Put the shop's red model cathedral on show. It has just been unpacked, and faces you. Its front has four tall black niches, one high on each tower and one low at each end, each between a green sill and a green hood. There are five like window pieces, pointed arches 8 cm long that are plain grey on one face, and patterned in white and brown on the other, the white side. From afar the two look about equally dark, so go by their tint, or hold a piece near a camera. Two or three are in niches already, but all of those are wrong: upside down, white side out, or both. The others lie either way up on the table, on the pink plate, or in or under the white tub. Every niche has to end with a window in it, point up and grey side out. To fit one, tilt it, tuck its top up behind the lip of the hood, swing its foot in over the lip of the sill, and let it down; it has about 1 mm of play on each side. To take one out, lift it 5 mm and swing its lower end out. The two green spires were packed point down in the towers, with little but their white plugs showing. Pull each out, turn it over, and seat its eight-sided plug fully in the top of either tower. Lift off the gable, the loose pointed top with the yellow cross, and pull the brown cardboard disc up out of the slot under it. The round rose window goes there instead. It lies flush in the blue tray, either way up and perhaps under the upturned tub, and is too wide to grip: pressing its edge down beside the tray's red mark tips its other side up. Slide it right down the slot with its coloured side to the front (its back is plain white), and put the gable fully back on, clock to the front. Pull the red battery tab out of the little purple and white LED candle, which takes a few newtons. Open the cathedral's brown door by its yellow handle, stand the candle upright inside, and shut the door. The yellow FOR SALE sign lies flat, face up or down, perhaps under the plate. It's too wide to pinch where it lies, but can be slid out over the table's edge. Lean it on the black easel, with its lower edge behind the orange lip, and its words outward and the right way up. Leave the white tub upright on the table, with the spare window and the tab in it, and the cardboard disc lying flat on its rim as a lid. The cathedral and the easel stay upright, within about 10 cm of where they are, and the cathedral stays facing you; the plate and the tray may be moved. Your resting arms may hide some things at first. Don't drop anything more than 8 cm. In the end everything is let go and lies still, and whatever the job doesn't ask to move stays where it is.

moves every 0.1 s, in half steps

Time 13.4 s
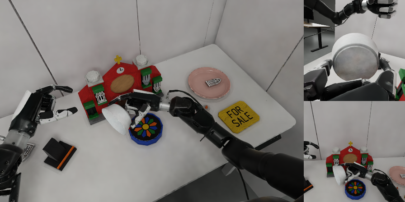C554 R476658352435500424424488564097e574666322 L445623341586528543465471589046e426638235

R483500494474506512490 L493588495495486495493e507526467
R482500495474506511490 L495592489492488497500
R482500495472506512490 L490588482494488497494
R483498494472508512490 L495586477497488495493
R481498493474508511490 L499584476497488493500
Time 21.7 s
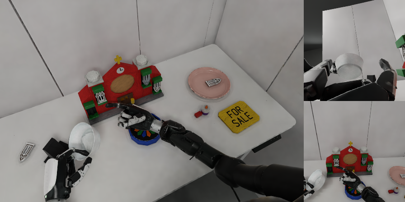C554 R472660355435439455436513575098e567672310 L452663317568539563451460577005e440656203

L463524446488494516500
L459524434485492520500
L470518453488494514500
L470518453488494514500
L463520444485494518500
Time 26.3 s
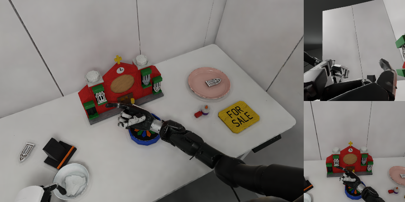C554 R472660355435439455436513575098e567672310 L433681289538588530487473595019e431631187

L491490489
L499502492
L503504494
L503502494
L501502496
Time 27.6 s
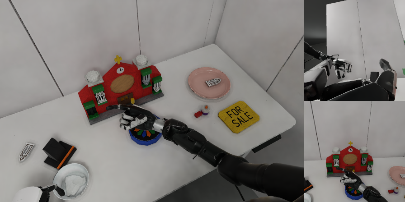C554 R474660352436447445431508572098e571672312 L433679288538588529489474596019e431629187

R535514467533482482500 L506500501
R535514465533480482500 L509488521509510511500
R535514465534480485500 L516474541517518523500
R537514469535480483500 L526464558525520524505
R536512471535482483500 L537460566527522522505
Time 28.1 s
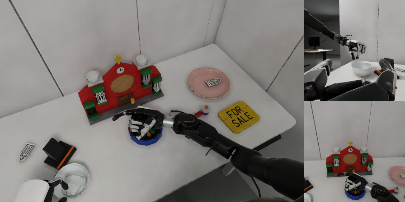C554 R482664343440474424421500562098e582670318 L436677293528591532503466594020e430631189

R538512475535484483500 L545464569527522520507
R538514477534484485500 L548466573527522520506
R524510487522490489500 L533476553519514511505
R523510491520492491500 L535478555517514508507
R526514489526490489500 L538480562518516515507
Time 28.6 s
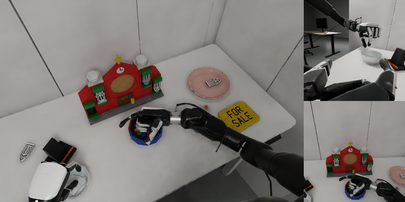C554 R489668339447498415415497553099e591668323 L444672306520589541523455586026e430638198

R526514489524490489500 L542480562520516513505
R527512498524494489500 L545480567519516511506e496522560
R527512498526494489500 L545484571516514512506e494518568
R529514498526494489500 L546484573518516517505
R528516504526496489500 L546480577518514515507
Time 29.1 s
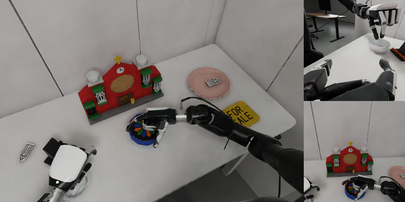C554 R495672338452520414412495548099e597664327 L454671319514586549539449577030e430644211

R527516506526496488500 L548486577516514514507
R527514508526498489500 L550488576514514514505
R527514510526498489496 L552488576512512514507
R528516514526500489500 L552488576512512516506e506506584
R528516516526500489500 L552490576512512516505e508502584
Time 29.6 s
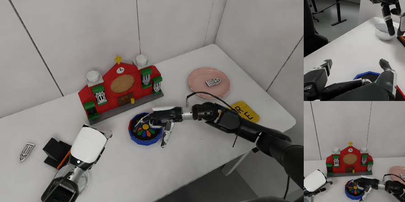C554 R502676340457542420411493545099e604661330 L464671335508583555554450568035e432649228

R528516518526502489500 L550490578514510518507
R527518520526504489500 L549484580516508516506
R529518520525504491500 L554484578514510516505
R529516522525504491491 L554486576514510518507
R529514522525504491491 L554484576515508520507
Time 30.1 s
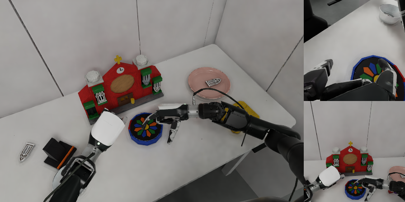C554 R508681345459561432411491545093e610658331 L473671351497578562566455560041e436650244

R527512524525504493500 L556484575516508518505
R529512526527506494500 L558484573515508520506
R530514529529508492500 L558482573517506523506
R527510524525506493500 L556480564517506521505
R529510526525506493491 L558480563517506521506
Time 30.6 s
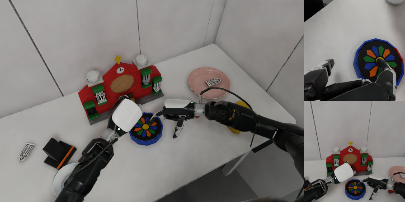C554 R514684352460577450413485547088e616656331 L483670366485569571576462553045e443650260

R532510531529508494491 L558480565519506523506
R527506526523508495500 L549480551516506518500
R529506524525508493500 L556476550517506521500
R534506531533508493500 L559476555522506527500
R525504520523506497500e518508484 L549480539516506516500
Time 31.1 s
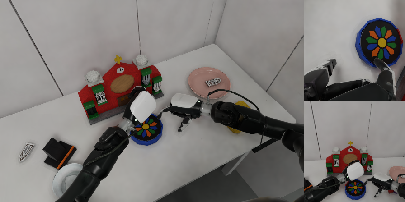C554 R521685360462589473415478548081e622654330 L492667377475555580584472546047e451649271

R528504518523506495491e519510480 L554480536514506518500
R533504525529508494491 L553478542518504527500
R539498526535506493491 L550482547517502535500
R544498529538508491500 L554482544511502536500
R545498525536506489493 L535486541505498535500
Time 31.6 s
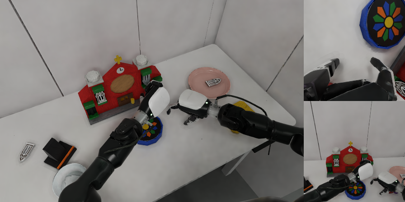C554 R530686367468595502416470545066e627655326 L501665386464539585590490543047e459645280

R542500516536504489500e527512469 L519486539501494533500
R543500512536502487494e523516467 L500486544501496518500
R541502508532504486500 L493484551501500506500
R540502504531500482500 L493486535
R540500506531500480500 L502488516
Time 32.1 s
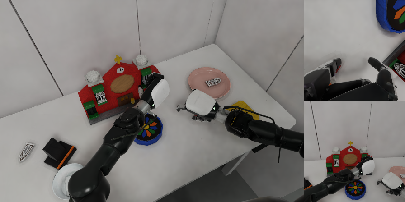C554 R539685371480593532413469537057e633656321 L498664394456534583588501547047e464640287

R540500504532500476500e516514470 L509492505
R538500501530500476500e513520465 L514494502
R535500499525500477500 L512494502
R533498499525498477500 L510494501
R533496499528498474500 L508496501
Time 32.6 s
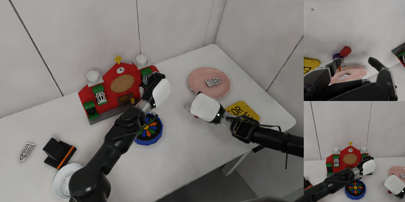C554 R549684374500583556407479530057e637656317 L500664395457534583589500546047e465640288

R535498499528498472500e513508480 L506498501e506510499
R535500497524498471500e512510475 Le505510497
R537502495524498471500
R535504495524498475500 L500506498
R531506494519496476500
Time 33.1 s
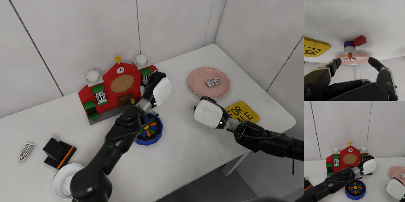C554 R556683374515567573404493526057e640656314 L500662395457534584589499546047e465641288

R523512493510498483500
R512512502503498492500
R505510509
R502508514
R502508514
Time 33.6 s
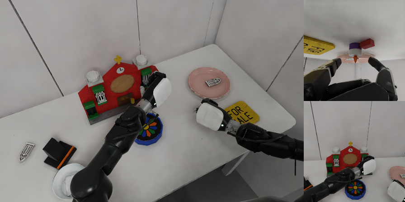C554 R560686375520562576403500525057e641655313 L500663395457534584589500546047e465641287

R502508514e495510493
R500508514e493512493
R500506512
R499504506
hold
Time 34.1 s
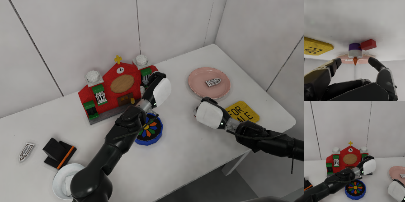C554 R561688378520562576403500525057e640656313 L500663395457534584589500545047e466641287

hold
hold
hold
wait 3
L495500509
L490502515
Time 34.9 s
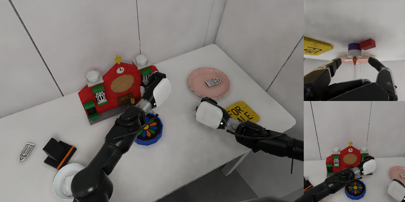C554 R560687378519562576403500525057e640656313 L500663395458534584589500545047e466641288

L487502518
L492496513
L494496513
L494496513
L492496517
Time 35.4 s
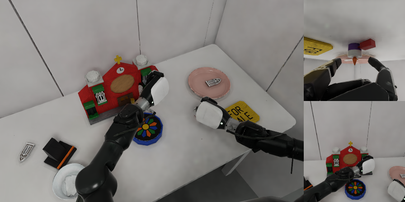C554 R560687378519562576403500525057e640656313 L498665398458535584589501545047e469640289

L492494517502498500500
L494494513
L499492508502498498460
L499492504502498498460
L500494502502500498483
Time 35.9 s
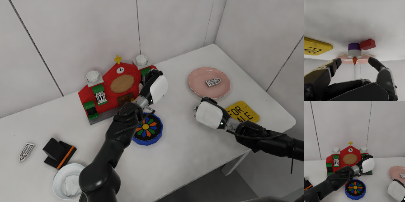C554 R560687378519562576403500525057e640656313 L497665400457534583589501546030e471640291

L500494502502500500486
L500494502502500500486
L500496502502500500486
hold
hold
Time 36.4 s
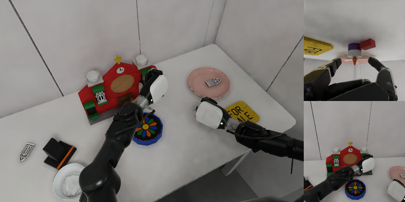C554 R560687378519562576403500525057e640656313 L497664400457534584589500546030e471639291

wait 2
L498492500
L496486499
L496486499
L500488500
L503492494489500494490
L506492489477500489490
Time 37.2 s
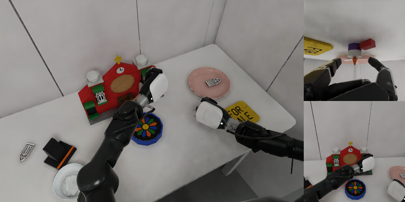C554 R560687378519562576403500525057e640656313 L498664399458540582589500546030e469638291

L508490487470502486490
L506490485468502485490
L505500491479502491490
L505510495490502497490
L505522495492502497490
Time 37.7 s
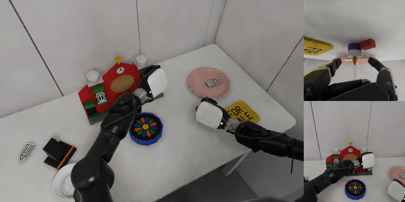C554 R560687378519562576403500525057e640656313 L498664397462557573589500546030e467634292

L503530494490500497490
L506522487494500497490e492494499
L508512483e483494494
L507506481
L500500484
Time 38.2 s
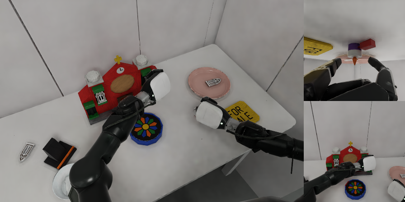C554 R560687378519562576403500525057e640656313 L502667395464560571589500545030e466634291

L496502483
L497504481
L496506483
L495506489
L493506495e490492499
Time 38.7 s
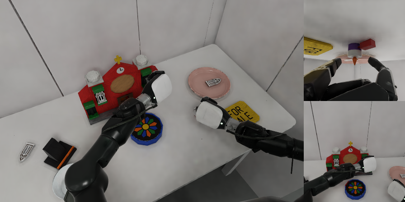C554 R560687378519562576403500525057e640656313 L503666392464560572590500544030e464634290

L492504497e492492499
L490504497
L492500499
L492502499
L494502499
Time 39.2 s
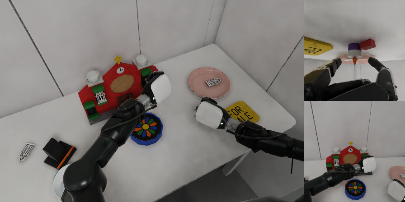C554 R560687378519562576403500525057e640656313 L502667392464560571589500545030e463634289

L496502499
hold
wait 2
L481502477495492491490
L462504454492486483490
L453508447491484480490
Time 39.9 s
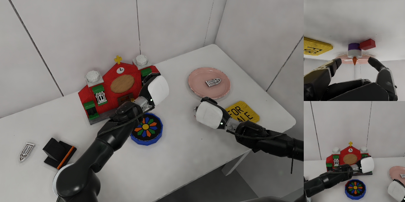C554 R560687378519562576403500525057e640656313 L498667387464565567587496550030e458635286

L445514444491482480490
L446514440493482479490
L447512434493482479490
L462512454494488487490e464512456
L464512455494488487490
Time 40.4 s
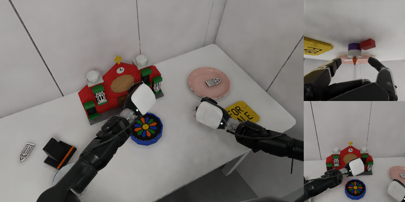C554 R560687378519562576403500525057e640656313 L488669375466573559578488561030e447640274

L459508446492484483490
L456510437493482481490
L449510434491480480490
L451508430489480478490
L456506439491484480490
